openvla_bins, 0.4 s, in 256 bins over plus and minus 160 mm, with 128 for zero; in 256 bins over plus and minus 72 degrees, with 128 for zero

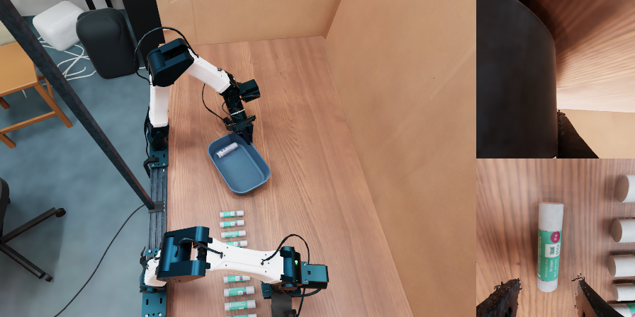R 115 379 899, 0 56 83, -100 5 -3, 39. L 42 -62 1164, 35 91 23, 82 -42 38, 4. Camera 1034, -1 -50 -87

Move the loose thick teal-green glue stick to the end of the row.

126 131 133 128 127 128 116 128 128 128 128 128 128 0
